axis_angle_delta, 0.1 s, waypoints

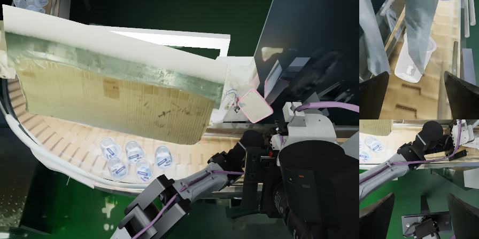R 177 -210 377, 76 -7 -65, -9 -100 0, 72. L 339 -400 69, 13 -98 -16, -99 -12 -4, 77. Camera 45 -46 811, 52 -4 -86, -7 -100 0

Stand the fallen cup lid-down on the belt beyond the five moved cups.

right position: 0.0 0.0 0.0; rotation: 0.73 -0.30 0.61 0.1; gripper: 7.2
left position: 0.7 -0.7 -0.8; rotation: 0.10 -0.85 -0.52 4.3; gripper: 7.6
